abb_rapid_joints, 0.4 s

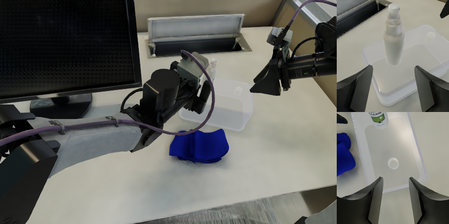R joints -20 109 90 -54 -53 -66, 416 -335 161, 43 69 -58, 83 -56 -5, 41. L joints -49 127 82 39 -1 0, 423 -161 153, 67 -73 -11, -74 -68 0, 68. Camera 58 -6 576, 55 -11 -83, -12 -99 6
T_ROB_R: MoveAbsJ [-19.7,109.1,89.8,-54.4,-52.6,-66.0], vmax, fine, tool0;
T_ROB_R: g_MoveTo 41.4;
T_ROB_L: MoveAbsJ [-48.6,127.0,82.1,38.7,-0.9,-0.1], vmax, fine, tool0;
T_ROB_L: g_MoveTo 68.3;

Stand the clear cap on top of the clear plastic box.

T_ROB_R: MoveAbsJ [-21.0,106.4,92.7,-59.7,-53.8,-68.5], vmax, fine, tool0;
T_ROB_R: g_MoveTo 42.1;
T_ROB_L: MoveAbsJ [-48.6,121.5,77.1,42.4,-0.9,0.0], vmax, fine, tool0;
T_ROB_L: g_MoveTo 68.5;
